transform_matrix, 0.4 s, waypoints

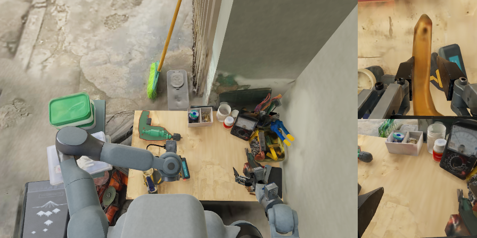R 303 -322 227, 79 24 -57, 29 -96 -1, 101. L 355 4 150, 33 -1 -94, -5 -100 -1, 27. Camera 57 -23 1326, 39 -1 -92, -1 -100 0
right matrix: 0.544 0.289 0.788 0.303 0.158 -0.957 0.242 -0.322 0.824 -0.007 -0.567 0.227; gripper: 0.101
left matrix: 0.941 -0.048 0.334 0.355 -0.048 -0.999 -0.009 0.004 0.334 -0.007 -0.943 0.150; gripper: 0.027

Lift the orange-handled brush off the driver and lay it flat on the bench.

left matrix: 0.859 -0.402 0.316 0.357 -0.377 -0.916 -0.139 -0.134 0.345 0.000 -0.938 0.126; gripper: 0.000
